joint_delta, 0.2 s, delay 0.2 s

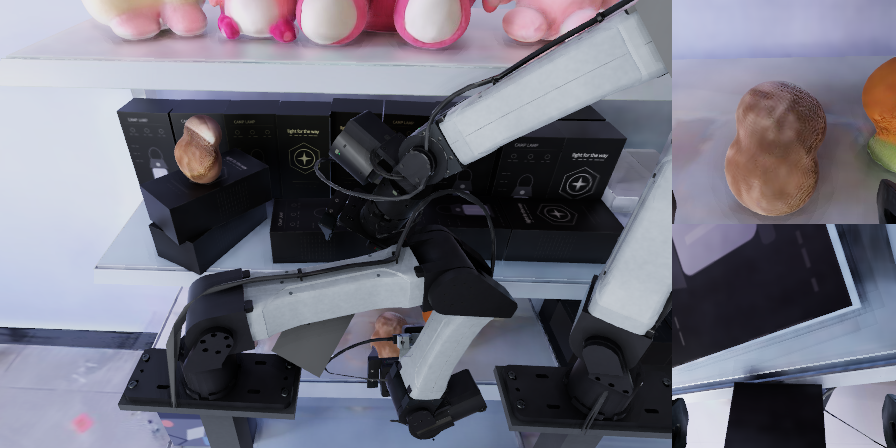R joints 58 89 48 -21 10 73, 211 53 66, 39 29 -87, -22 -89 -40, 97. L joints -74 176 69 40 -73 -65, 239 -33 -218, 95 14 -28, 15 -99 -2, 98. Camera -315 60 499, 80 4 -59, 6 -100 0

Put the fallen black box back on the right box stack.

R523525518489498532501 L500500500500500500501
